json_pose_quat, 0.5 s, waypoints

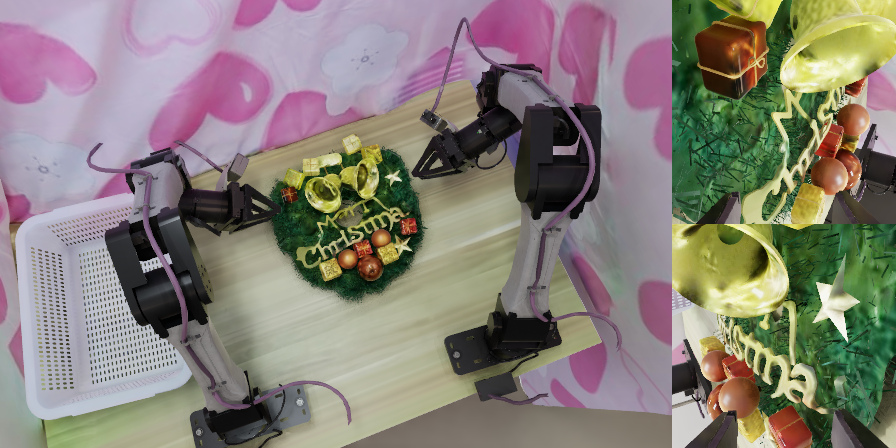R 329 -184 86, -13 85 -51, 11 -50 -86, 35. L 331 108 89, -17 -85 -50, -12 -49 87, 35. Camera -6 73 1054, 28 -7 -96, -28 -96 -1
{"right": {"position": [0.329, -0.184, 0.086], "rotation": [0.495, -0.865, -0.081, 0.027], "gripper": 0.035}, "left": {"position": [0.331, 0.108, 0.089], "rotation": [0.497, 0.861, -0.093, -0.045], "gripper": 0.035}}

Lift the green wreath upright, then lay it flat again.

{"right": {"position": [0.328, -0.191, 0.096], "rotation": [0.486, -0.869, -0.092, 0.021]}, "left": {"position": [0.330, 0.115, 0.096], "rotation": [0.483, 0.869, -0.101, -0.043]}}
